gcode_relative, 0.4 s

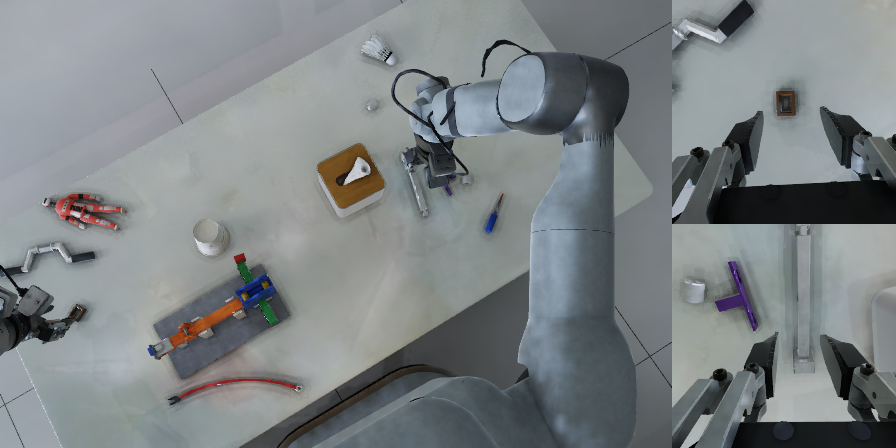R 452 -372 72, 5 -1 -100, 26 97 0, 37. L 523 421 84, 17 -23 -96, -83 -56 -1, 47. Camera 143 0 1365, 21 -12 -97, -48 -88 0

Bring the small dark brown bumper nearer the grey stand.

T1 G91 G1 X0.6 Y-0.1 Z0.3 A0.0 B0.0 C0.0 S35.7
T2 G91 G1 X2.8 Y5.2 Z-10.5 A0.4 B1.0 C-1.4 S47.4
